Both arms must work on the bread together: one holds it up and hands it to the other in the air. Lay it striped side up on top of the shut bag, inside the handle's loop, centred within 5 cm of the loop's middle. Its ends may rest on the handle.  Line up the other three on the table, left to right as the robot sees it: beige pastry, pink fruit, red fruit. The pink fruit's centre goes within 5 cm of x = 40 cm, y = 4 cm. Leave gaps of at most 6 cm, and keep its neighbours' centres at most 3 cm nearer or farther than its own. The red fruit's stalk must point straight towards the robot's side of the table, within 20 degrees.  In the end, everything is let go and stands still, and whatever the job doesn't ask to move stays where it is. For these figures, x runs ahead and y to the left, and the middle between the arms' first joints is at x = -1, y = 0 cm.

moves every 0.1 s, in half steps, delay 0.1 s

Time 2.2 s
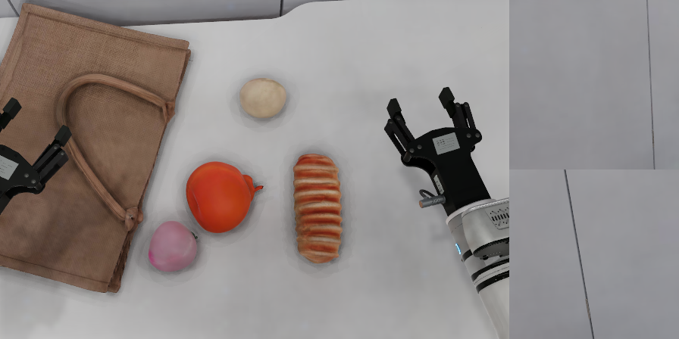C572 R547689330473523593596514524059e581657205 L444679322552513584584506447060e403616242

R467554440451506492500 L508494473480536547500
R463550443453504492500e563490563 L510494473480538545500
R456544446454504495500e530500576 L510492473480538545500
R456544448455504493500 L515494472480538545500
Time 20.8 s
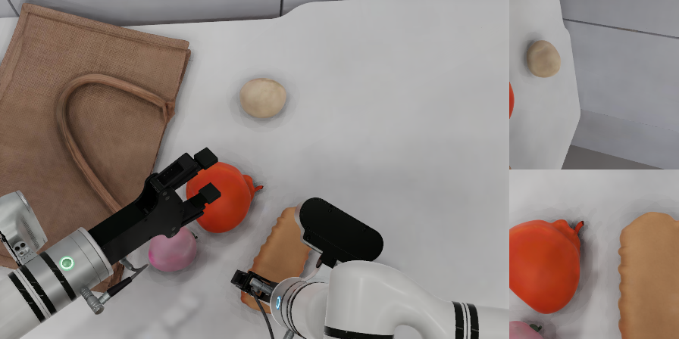C572 R504728283477595520586529457059e576644259 L490681309576519562499405531059e412614255

hold
R500500498500500500493
R500500498500500500493
R500500498500500500486
R500500500500500500486
R500500500500500500486
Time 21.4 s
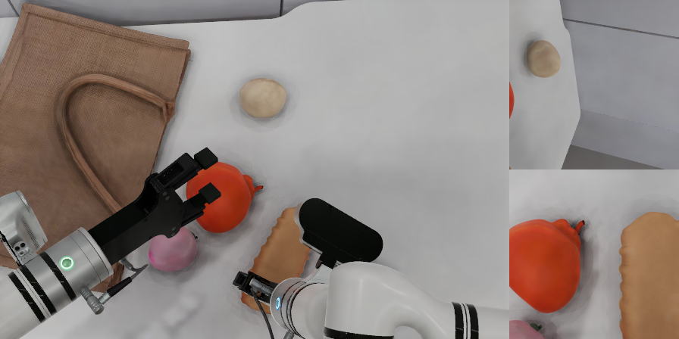C572 R504728283477595520586529458050e576644259 L490681309576519562499405531059e412614255

R500500500500500500486
R500500500500500500493
R500500500500500500493
R500500500500500500493
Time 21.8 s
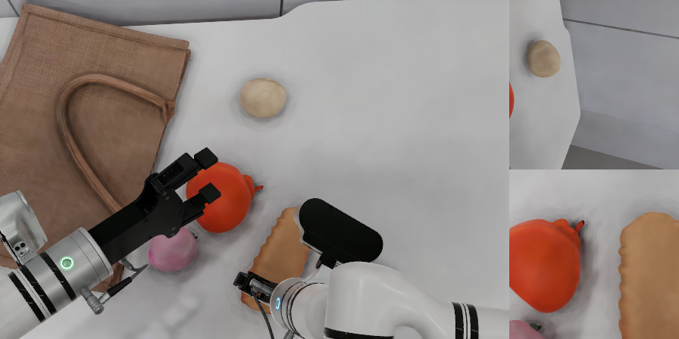C572 R504728283477595520586529458050e576644259 L490681309576519562499405531059e412614255

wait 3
R500480500
R500462500
R497436504501498506490
R499422506500496512490
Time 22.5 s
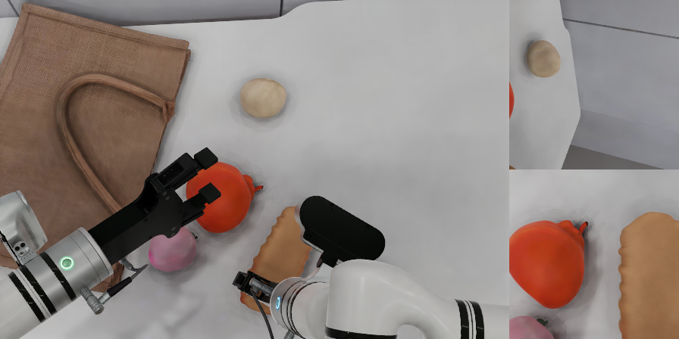C572 R504721282476595519585531458050e579642259 L490681309576519562499405531059e412614255

R498420510501494533490
R500424512502492549490
R508432511499492557490
R508432513499492559490
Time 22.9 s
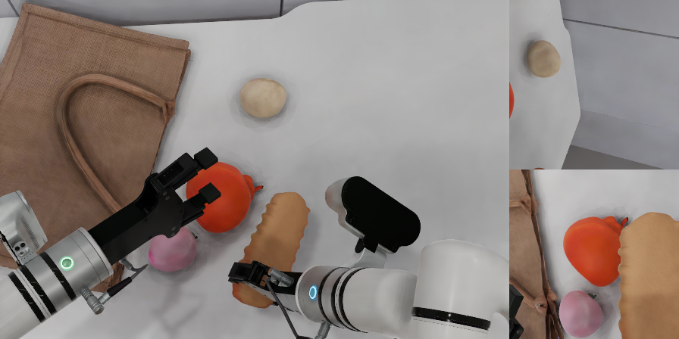C572 R501704282445582515575556465050e596638255 L490681309576519562499405531059e412614255

R511432520499496559490
R512442516498498550490
R518468525499504530490
R513470520497502530490
